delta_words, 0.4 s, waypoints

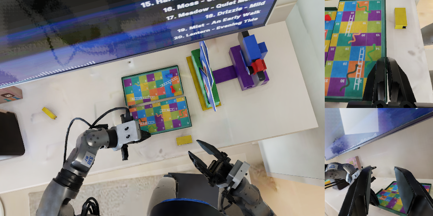R 0 685 31, -69 -37 63, 57 27 78, 30. L -138 815 75, 74 66 13, 19 -2 -98, 2. Camera 850, -11 98 18, 99 12 0

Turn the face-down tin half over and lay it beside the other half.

R right 1 up 1 tipaway 0 open 1 L left 2 down 2 away 4 ccw 1 close 2
